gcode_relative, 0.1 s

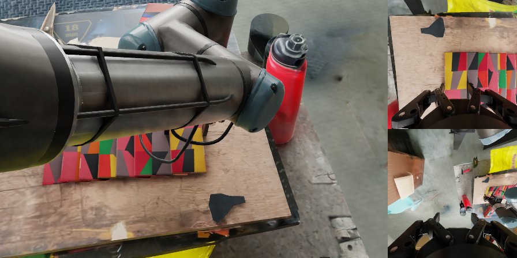R 375 -368 415, 49 0 -87, 1 100 1, 87. L 562 15 15, -1 14 -99, -7 99 14, 68. Camera 1 5 716, 63 -1 -78, -1 -100 0

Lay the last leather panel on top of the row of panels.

T1 G91 G1 X0.0 Y0.0 Z0.0 A0.0 B0.0 C0.0 S87.4
T2 G91 G1 X-0.6 Y2.9 Z15.6 A-0.8 B-0.1 C0.0 S87.6
